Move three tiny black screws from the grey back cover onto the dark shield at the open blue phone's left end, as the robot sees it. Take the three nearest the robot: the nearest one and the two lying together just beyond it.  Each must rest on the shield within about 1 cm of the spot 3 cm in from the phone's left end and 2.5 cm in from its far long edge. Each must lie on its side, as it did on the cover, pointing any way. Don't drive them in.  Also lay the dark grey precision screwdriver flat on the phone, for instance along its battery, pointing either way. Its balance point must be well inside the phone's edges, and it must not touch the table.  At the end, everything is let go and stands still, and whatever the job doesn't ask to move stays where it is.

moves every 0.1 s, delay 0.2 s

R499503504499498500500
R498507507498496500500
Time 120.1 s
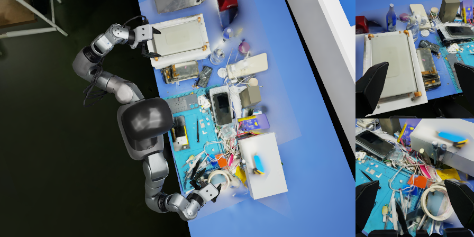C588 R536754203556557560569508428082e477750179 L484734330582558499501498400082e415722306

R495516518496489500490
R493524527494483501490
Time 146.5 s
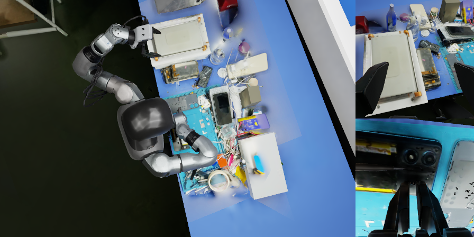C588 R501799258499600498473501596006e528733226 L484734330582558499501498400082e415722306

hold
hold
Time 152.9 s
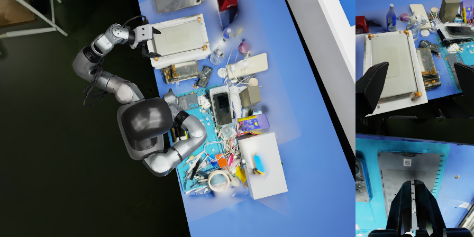C588 R494797276500600498474502597003e520734243 L484734330582558499501498400082e415722306

R514499457
R512503460
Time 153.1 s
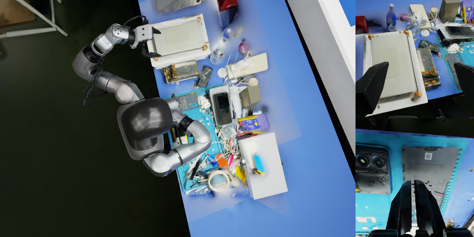C588 R497795268499600497475503597003e524732237 L484734330582558499501498400082e415722306

R506507475
R502510488
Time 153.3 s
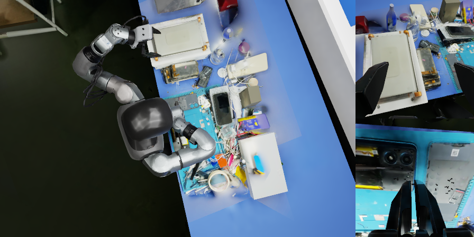C588 R499795261499600497475503597003e527730231 L484734330582558499501498400082e415722306

R500509497
R502506499
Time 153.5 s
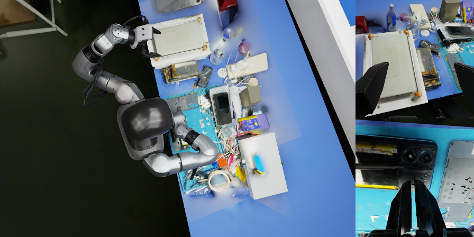C588 R499797258499600497474502597003e528731228 L484734330582558499501498400082e415722306

R501502500
hold
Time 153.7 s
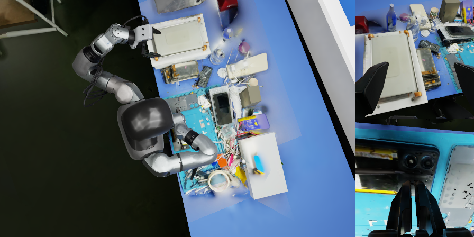C588 R500798258499600497474502597003e528731228 L484734330582558499501498400082e415722306

hold
hold
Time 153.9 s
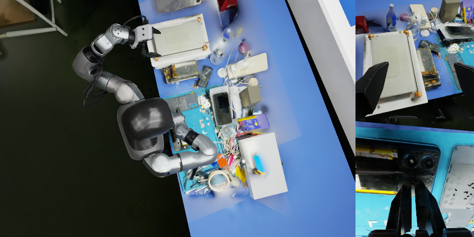C588 R500798258499600497474502597003e528731228 L484734330582558499501498400082e415722306

R500502500
R500504500
R500504500
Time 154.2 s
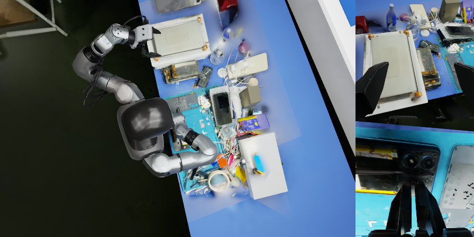C588 R500798258499600497474502597003e528731228 L484734330582558499501498400082e415722306

R500503500
R500502500500499499514
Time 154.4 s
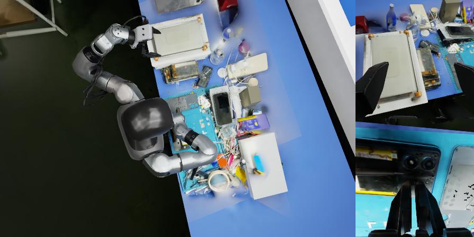C588 R500799258499600497474502596003e528732228 L484734330582558499501498400082e415722306

R500501500500499499509
hold
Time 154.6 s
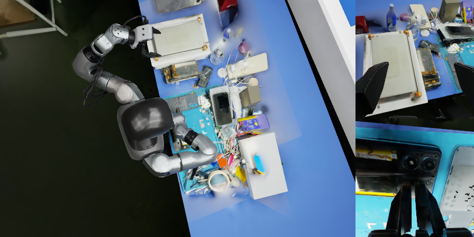C588 R500800258499600497473502596007e527732229 L484734330582558499501498400082e415722306

hold
hold
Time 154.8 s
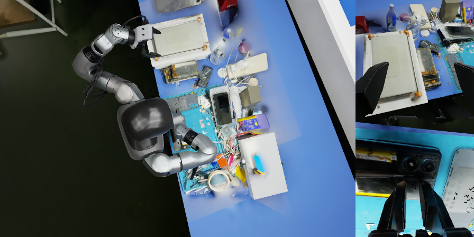C588 R499800258499600498473502596012e527732229 L484734330582558499501498400082e415722306

hold
hold
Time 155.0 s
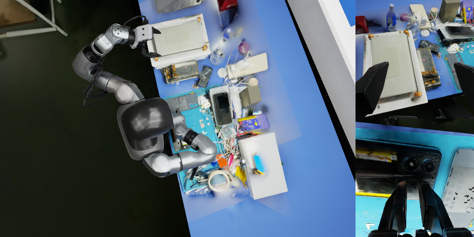C588 R500800258500600498473502596012e527732229 L484734330582558499501498400082e415722306

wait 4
R500496500
R500492500
R503481499501501501507
R507472496500501501507
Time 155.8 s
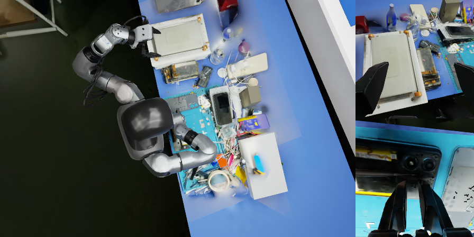C588 R500799258500600498472502596012e528731229 L484734330582558499501498400082e415722306

R511468492500501501517
R510469491500499502514
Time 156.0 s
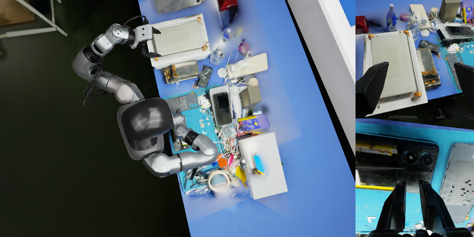C588 R502794258501600499474501597018e529728227 L484734330582558499501498400082e415722306

R509476491499499502515
R506481493499498502508
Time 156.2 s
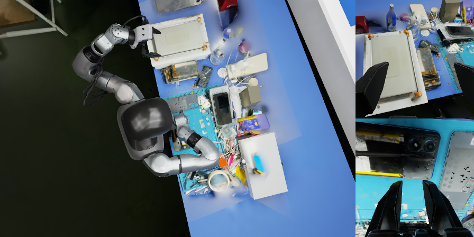C588 R505789256501600499474501597031e530724223 L484734330582558499501498400082e415722306

R502488496499499502506
R501493497
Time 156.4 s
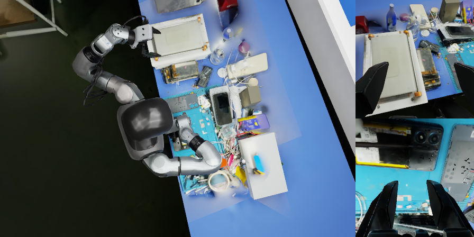C588 R506785255501600499473501596038e530721220 L484734330582558499501498400082e415722306

R499497499
hold
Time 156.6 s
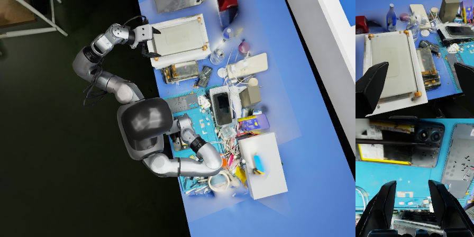C588 R507784255500600499473501596040e530719219 L484734330582558499501498400082e415722306

hold
hold
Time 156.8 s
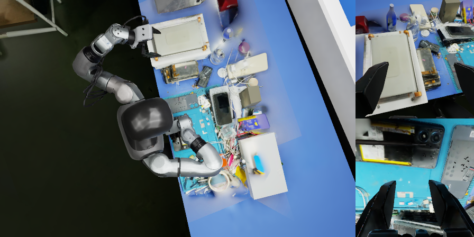C588 R507784254500600499473501596040e530719219 L484734330582558499501498400082e415722306

hold
hold
hold
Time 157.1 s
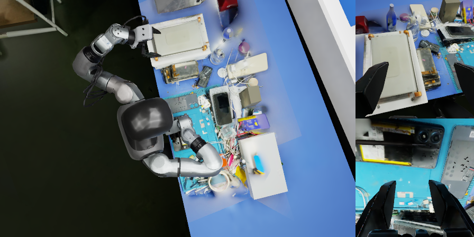C588 R507784254500600498473501596040e530719219 L484734330582558499501498400082e415722306

hold
hold
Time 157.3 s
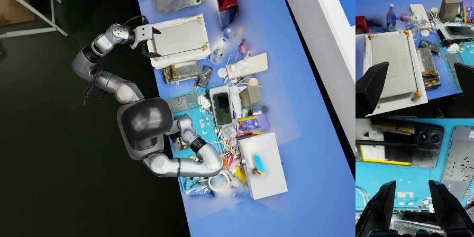C588 R507783254499600498473501596040e530719219 L484734330582558499501498400082e415722306

hold
hold
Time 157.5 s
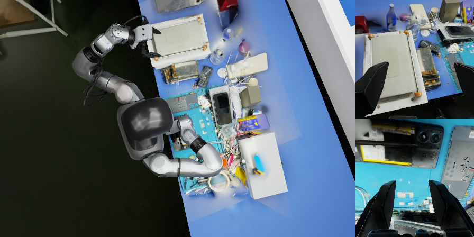C588 R507783254499600498473501596040e530719219 L484734330582558499501498400082e415722306

hold
hold
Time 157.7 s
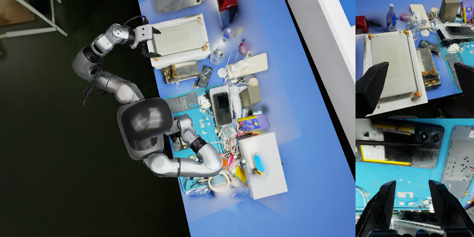C588 R507783254499600498473501596040e530719219 L484734330582558499501498400082e415722306

hold
hold
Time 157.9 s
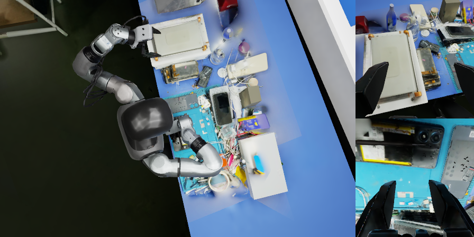C588 R507783254499600498473501596040e530719219 L484734330582558499501498400082e415722306

done
